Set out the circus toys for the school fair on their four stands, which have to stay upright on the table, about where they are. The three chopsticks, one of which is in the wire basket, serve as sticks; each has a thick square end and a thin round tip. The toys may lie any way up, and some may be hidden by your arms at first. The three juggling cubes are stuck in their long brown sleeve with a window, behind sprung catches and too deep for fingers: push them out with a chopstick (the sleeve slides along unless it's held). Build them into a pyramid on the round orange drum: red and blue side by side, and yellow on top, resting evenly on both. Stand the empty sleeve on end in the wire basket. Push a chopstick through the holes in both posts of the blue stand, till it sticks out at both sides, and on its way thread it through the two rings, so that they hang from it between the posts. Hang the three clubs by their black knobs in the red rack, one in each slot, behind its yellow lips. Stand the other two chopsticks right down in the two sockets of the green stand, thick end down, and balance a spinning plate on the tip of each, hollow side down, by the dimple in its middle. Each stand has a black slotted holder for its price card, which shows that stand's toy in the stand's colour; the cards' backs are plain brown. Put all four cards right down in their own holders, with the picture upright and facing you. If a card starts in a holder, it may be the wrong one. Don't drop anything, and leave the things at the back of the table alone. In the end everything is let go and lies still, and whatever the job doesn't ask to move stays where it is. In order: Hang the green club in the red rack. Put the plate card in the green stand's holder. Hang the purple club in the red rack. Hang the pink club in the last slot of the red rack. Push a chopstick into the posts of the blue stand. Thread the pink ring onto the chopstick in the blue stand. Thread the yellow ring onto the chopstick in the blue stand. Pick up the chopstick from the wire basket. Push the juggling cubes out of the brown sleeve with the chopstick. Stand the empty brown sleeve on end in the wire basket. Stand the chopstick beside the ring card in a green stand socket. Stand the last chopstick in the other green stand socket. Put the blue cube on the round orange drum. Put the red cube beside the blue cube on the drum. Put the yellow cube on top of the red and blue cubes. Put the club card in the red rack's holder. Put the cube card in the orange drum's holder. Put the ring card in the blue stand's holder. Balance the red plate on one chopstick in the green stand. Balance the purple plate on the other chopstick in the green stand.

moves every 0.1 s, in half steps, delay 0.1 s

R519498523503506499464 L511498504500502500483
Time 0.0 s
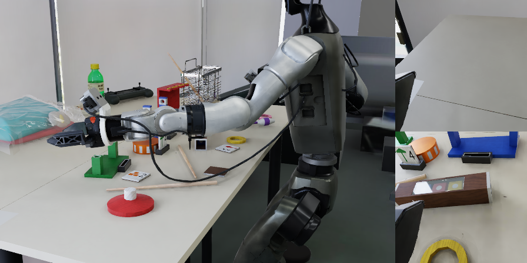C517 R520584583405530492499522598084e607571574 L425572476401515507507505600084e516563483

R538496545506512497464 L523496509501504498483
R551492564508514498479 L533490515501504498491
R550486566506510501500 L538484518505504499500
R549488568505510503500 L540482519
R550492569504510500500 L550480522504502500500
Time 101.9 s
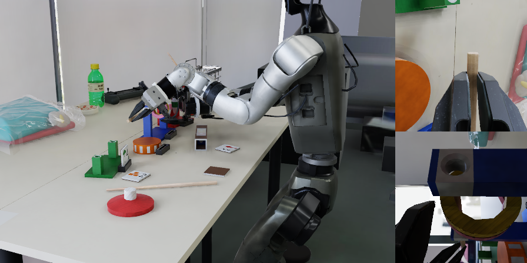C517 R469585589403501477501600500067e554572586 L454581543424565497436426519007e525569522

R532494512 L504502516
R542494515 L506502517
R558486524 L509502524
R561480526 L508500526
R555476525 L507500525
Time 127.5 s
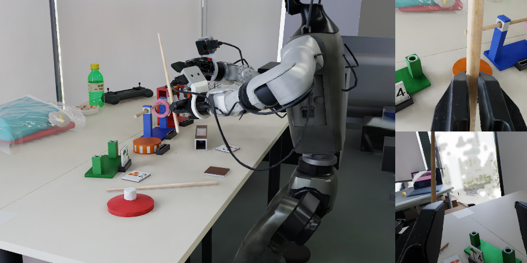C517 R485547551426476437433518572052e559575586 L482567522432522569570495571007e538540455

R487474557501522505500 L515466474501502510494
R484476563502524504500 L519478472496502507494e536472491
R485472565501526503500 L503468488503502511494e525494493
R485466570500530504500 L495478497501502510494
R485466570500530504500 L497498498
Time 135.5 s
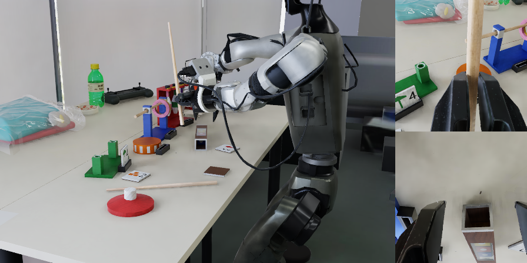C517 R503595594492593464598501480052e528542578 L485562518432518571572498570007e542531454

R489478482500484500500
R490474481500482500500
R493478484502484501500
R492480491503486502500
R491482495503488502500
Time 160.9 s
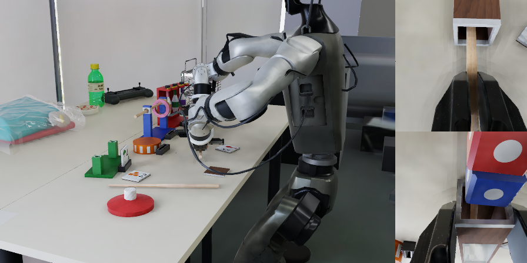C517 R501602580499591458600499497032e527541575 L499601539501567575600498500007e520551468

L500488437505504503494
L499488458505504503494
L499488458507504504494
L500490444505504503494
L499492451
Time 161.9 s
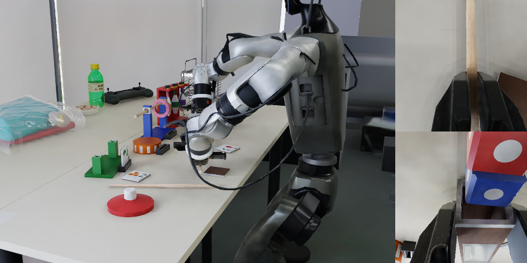C517 R501602580499591458600499497032e527541575 L498600512502566575600499499007e529540459

L497496457
L499496469
L499496474
L501498478
L500498479
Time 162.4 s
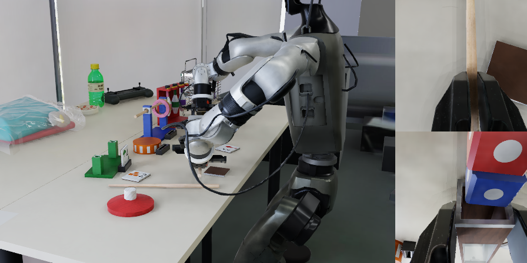C517 R501602580499591458600499497032e527541575 L498599504502565576600499498007e530539459

L502498480
L501498482
L501500482
L501500482
L502500485
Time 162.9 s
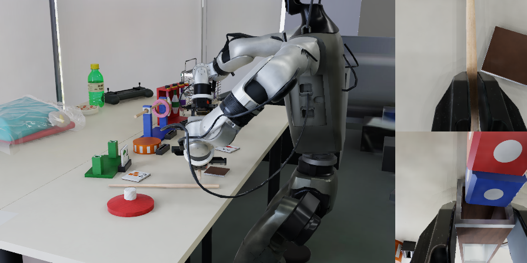C517 R501602580499591458600499497032e527541575 L498599500502565576600500498007e531539458

L502500492
hold
hold
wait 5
R500474500 L499474502498498499494
R500448500 L501448503498496499494
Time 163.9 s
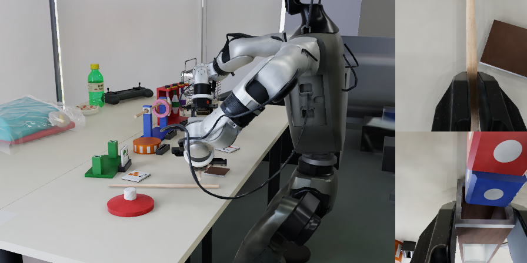C517 R501601580499591459600499496032e527540575 L498598499502565576600499498007e531538458

R501426505 L495462525500486500494
R505422507 L487492546504478500494
R506422513 L484512555504474498494
R507450508 L487510534501482498494
R504450514506494501490 L490518533500482500494
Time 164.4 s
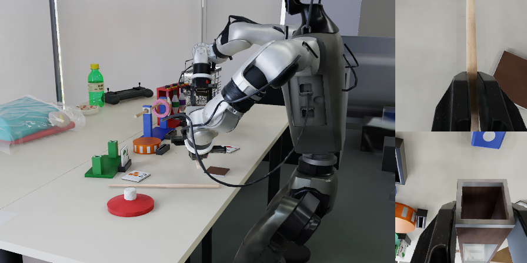C517 R500586582498591459600500495032e527530574 L496594505493565576599499511007e531533458

R502440520514490504490e508446502 L485528538502478501494
R499426530519488507490e512434503 L486532545502478501494
R504430533522488506490 L492524525497486501494
R505434531524486507490 L499512509496496500494
R503434534524486510490 L503504502
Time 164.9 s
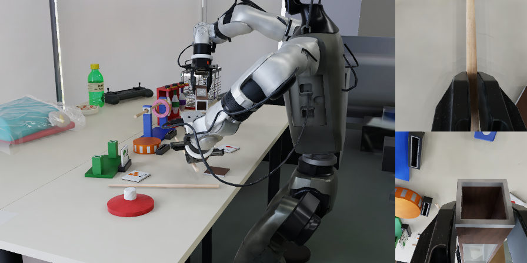C517 R500572587496595469600505502032e528519574 L493599512481564575597499526007e530538458

R502430540526486511490
R501428542528486512490 L502502504
R499430541526486511490e523454509
R500432544529486510490e524456514
R499432546529486510490
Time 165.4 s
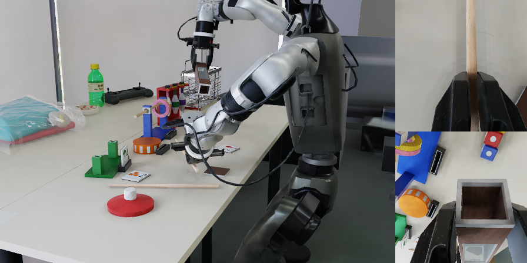C517 R500557596489599487599513512032e532510574 L493599512481565574597499525007e530538458

R497442537527484509490
R497438545529484510490
R498436547531484511490
R496444542526486511490
R497446545529484510490e524480523
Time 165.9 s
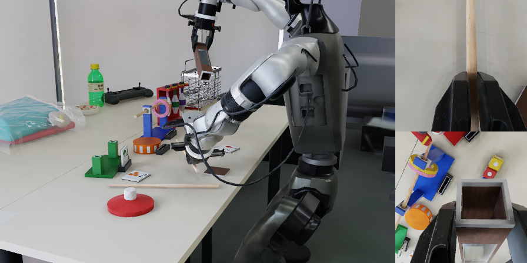C517 R499544607481598505596517523032e536504578 L493599512482565574597499525007e530538459

R495442553534482513490e527482529
R494456538527484509490
R492462537529482510490
R492458549532482512490
R494460561538480515490
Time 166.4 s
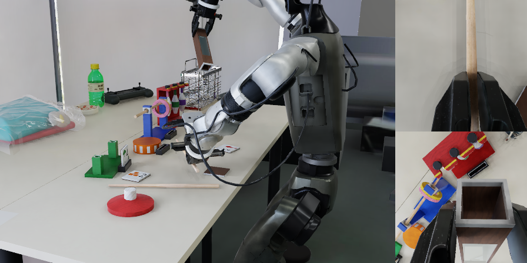C517 R498534617471593523591520536032e540502584 L493599512482565574597499525007e530538459

R492466562540480514490
R494474559541480512490
R495480560541480512490
R504488565541484512490
R504490560540484514490
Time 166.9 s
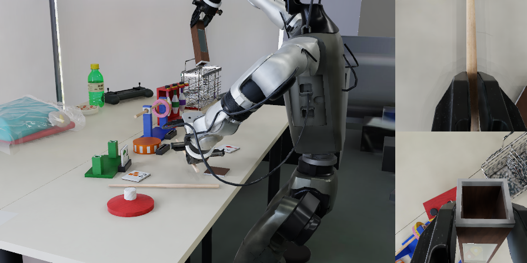C517 R496529632454579542581519555032e540505587 L493599512482565574597499525007e530538459

R509486563542488515490
R511478560541490517490
R506472538530492515490
R502472529530492515490e486538496
R502482529529492514490e486540492
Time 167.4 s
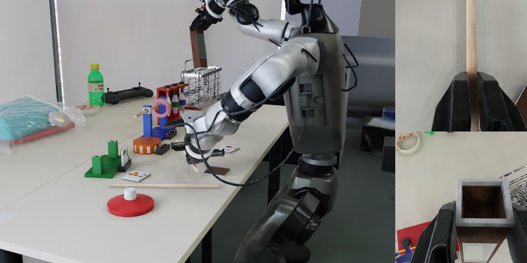C517 R495531642442563552573511568032e533520589 L493599512482565574597499525007e530538459

R508492535527494513490
R512490528517500510490
R508488518513500510490
R504492516512498507490
R503496518512496507490
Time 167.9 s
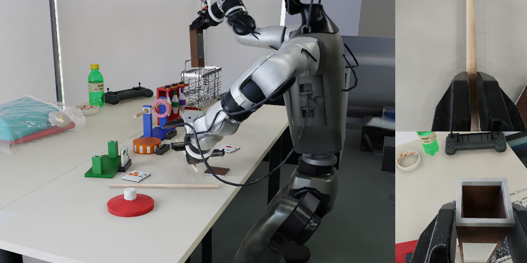C517 R495531647436551557569505573032e531527588 L493599512482565574597499525007e530538459

R500494516513496510490
R502492517513496510490
R503492515511498509490
R502490508506500506490
R506490506504502505490
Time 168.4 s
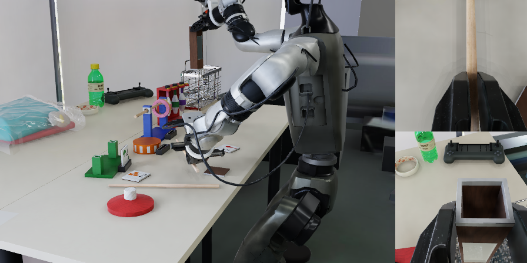C517 R494532650432545558565502576032e532532589 L493599512482565574597499525007e530538459

R505490503
R505490503
R503492502
R503492502
R503494502
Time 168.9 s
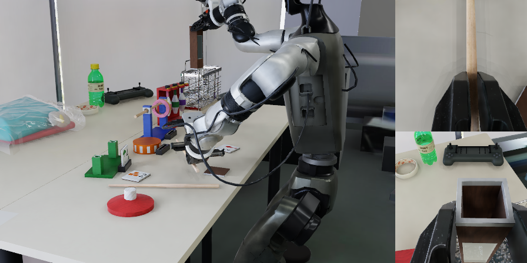C517 R495531650432544559566502575032e532532589 L493599512482565574597499525007e530538459

R502496501
hold
hold
hold
R500526500
R500550500
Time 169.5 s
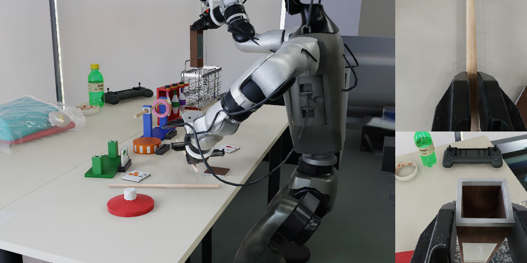C517 R495531650432543559566502575032e532533589 L493599512482565574597499525007e530538459

R502570501 L500504500
R504572505 L500508500
R504554505 L499508497
R502554504 L499508497
R502558504 L499508497
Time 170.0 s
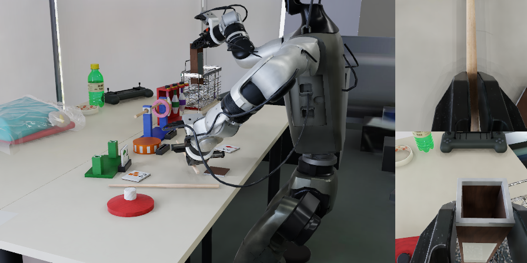C517 R495547650432544559566501575032e532545586 L493600512482565574597499525007e530539459

R501562503 L500508500
R502532504 L498504499
R502526504 L498504499
R504528505 L499506497
R501534503 L501506498
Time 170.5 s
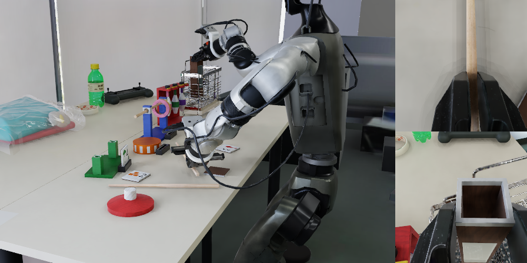C517 R495558650432543559566502575032e533552584 L493602512481565574597499525007e530540459

R502526504 L500504500
R501520503 L500504500
R502512504
R502512504 L499504497
R502514504 L501504498
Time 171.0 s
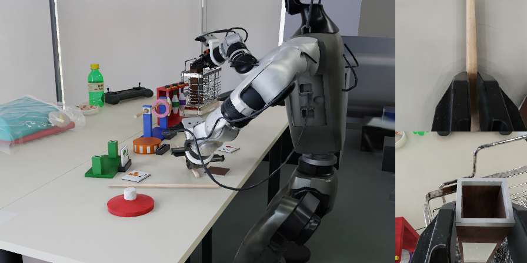C517 R495563650431543559566502575032e534555582 L493602512481565574597499525007e530541459

R502516501 L501506498
R502516501 L501508498
R502512501 L501508498
R502504504 L502508497
L503506495
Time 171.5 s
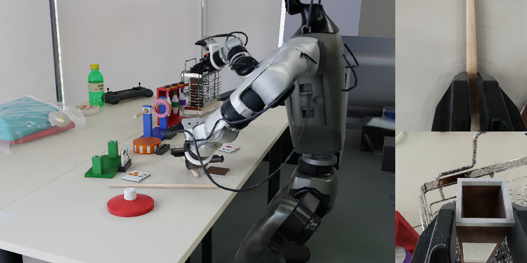C517 R495566650431543559566502575032e535556582 L492603512481564575597500525007e530542459

L503506495
L503506495
L503506495
L503506495
L504506498
L504504498
L504504498
L504504498
L502504497
L502504497
L502504497
L503504499
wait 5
R500500500500500500522 L503502499500500500522
R500500500500500500522 L503502499500500500522
R500500500500502500514 L498502499500498500516
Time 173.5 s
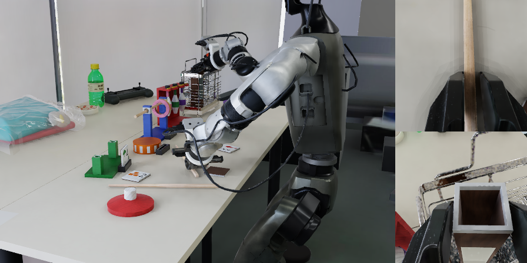C517 R495566651431543559566502575045e535556582 L493603513482563575597499524019e530542459

L495502497
L495502497
L495502497
L495502497
L495502497
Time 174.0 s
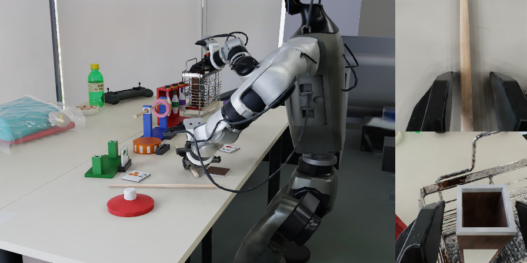C517 R495566651432543560567502575052e535556582 L494603513482563576597499523027e530542459

L495502497
L495502497
L495502497
L495502497
L495502497
L495502497
L495502497
R509496492 L498480487
R518490485 L500458479
R538478471 L500438488489498498500
R553466464503500499500 L491420511485500498500
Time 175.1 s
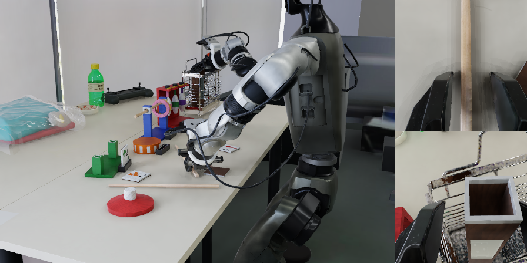C517 R497565648431543558566504575053e535557581 L495601508483569571597498525028e531537458

R545468471 L490434522488502500500
R532470477504486500500 L489456540483500497500
R522476474503470502500 L482468559477500496500
R513480473505460503500 L476476574468500495500
R501482470505458503500 L478492573463500492500
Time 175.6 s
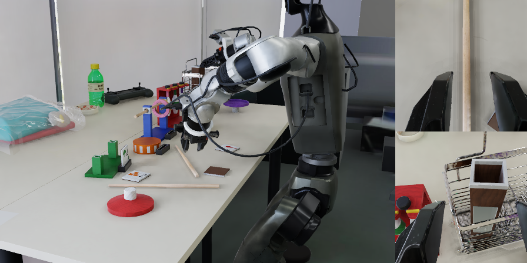C517 R504560641424542550557505582053e538561581 L493592515486580558597499525028e527531461

R495488481504472500500e524512530 L487498539472500496500
R490492481503470502500e527512529 L486502529470498496500
R482496476502462504500 L479500541470496496500
R480498467502456504500 L478492554466500494500
R482502464503454502500 L483494529460496493500
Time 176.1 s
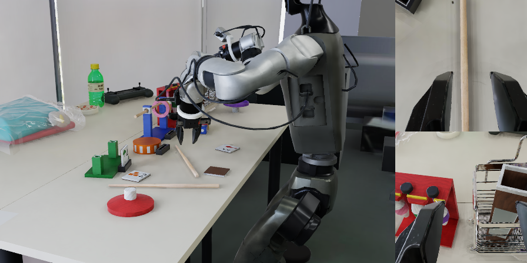C517 R502558637413539530534504594053e543563587 L490592528492592538597499523028e513543474

R487504455502454504500 L488492512474496497500
R488504445500452504500 L493492505491498499500
R502504441499454506500 L492488507e497472498
R510500439500454507500 L490482517509502505500e495468497
R519498435502454508500 L492482521510502503500
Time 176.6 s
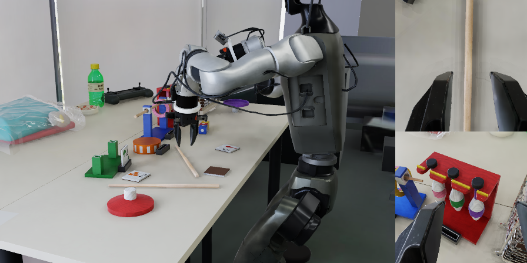C517 R501560627408538500501504600053e554567594 L489594528495598520597500525028e506543484

R524496440502460508500 L496486523510502503500
R521494457501470505500 L493486517507502504500
R519492467501476505500 L493486512507500504500
R520494474501480505500 L496492507e499474497
R522494478502482504500 Le499474497
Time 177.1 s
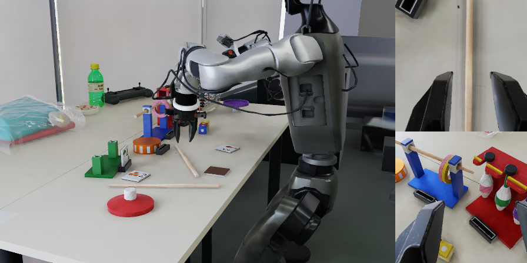C517 R504561614410536475474504597053e563569597 L488592531493597524597500524028e506540484

R519492483504484505500
R518494489502488504500 L504506498
R514496496502494504500
R514494499502492504500e530492515
R515494497502486504500e533488519
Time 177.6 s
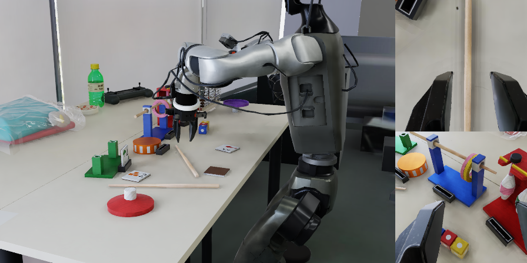C517 R506561610413535464463503593053e566570598 L488592531494597525597500525028e506537484

R516494493501480505500 Le499482502
R513494494499482506500 Le499482502
R512494503500490504500
R511494509e517492510
R509494512e516494509
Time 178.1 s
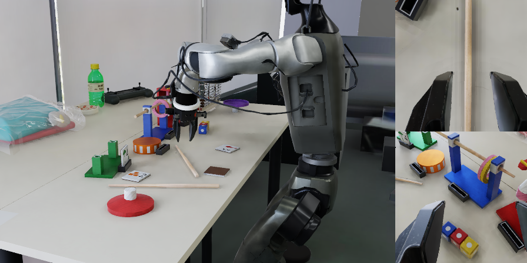C517 R507561607418534453451503587053e570568600 L488592531494597525597500524028e506535484

R507494511
R506492513502504504500
R506492513502504504500
R506494513
R502496508
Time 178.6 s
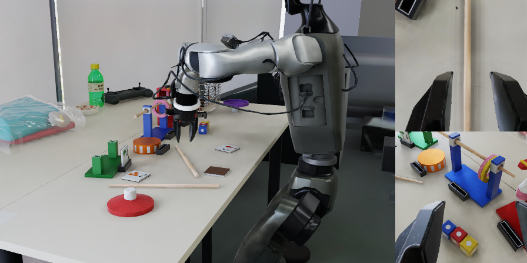C517 R508560607418533453451502587053e571567601 L488592531494597525597500524028e506535484

R501498505
hold
hold
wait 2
L499518506
L497534510
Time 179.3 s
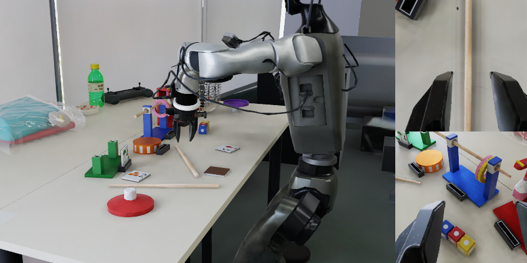C517 R508560608417533454452501588053e571567601 L488592531494597525597500524028e506536484

L496540511
L493536508
L496530507
L498526503
L498522503
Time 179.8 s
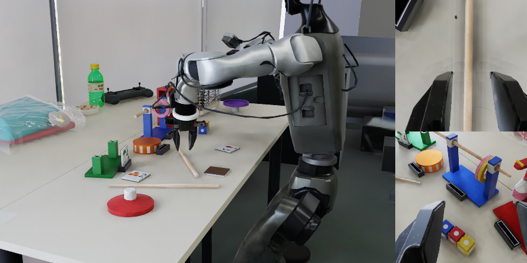C517 R508560608417533454452501588053e571567601 L488599533494597525597499525028e505539486

L499518502
L499518502
L501518503
L500520504
L501514503
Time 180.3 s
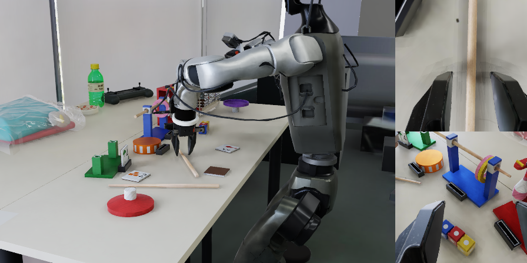C517 R508560608417533454452501588053e571567601 L487602534494597525597500525028e505541487

L502508501
L503506499
L504506498
L505506499
L505506499
L505506499
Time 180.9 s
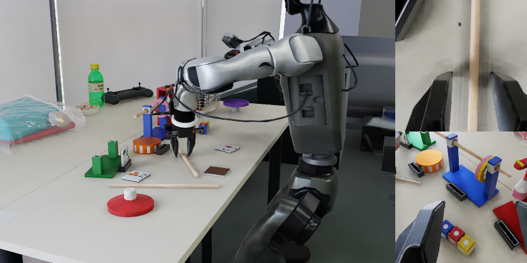C517 R508560608417533454452501588053e571567601 L487603534493596525597500525028e505542487

L504504498
L504504498
L504504498
L504504498
L504504498
L504504498
L503504499498500499472
L503504499498500499472
L505504496498500499486
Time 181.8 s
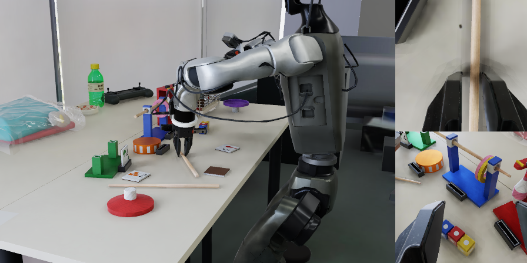C517 R508560608417533454452501588053e571567601 L486603535492596525597502525010e505542488

L508504498498500496495
L508504498498500496495
L507504495498500496495
L506504497
L506504497
